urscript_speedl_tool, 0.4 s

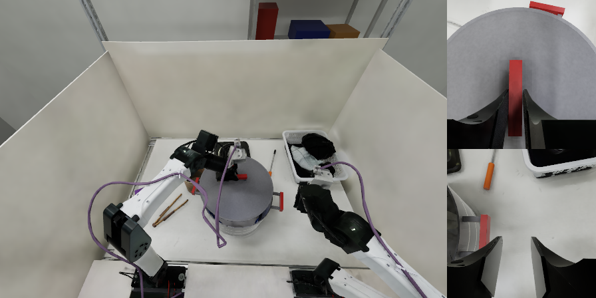R 285 635 308, 16 52 84, 98 1 -20, 35. L 37 603 382, 85 53 4, 3 2 -100, 15. Camera 873, -2 76 65, 100 2 0

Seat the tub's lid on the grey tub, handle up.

speedl(in_tool([0.000, 0.000, 0.000, 0.00, 0.00, 0.00]), a=5) # right
rq_move(153) # right
speedl(in_tool([0.001, 0.000, 0.001, 0.00, 0.00, 0.01]), a=5) # left
rq_move(255) # left
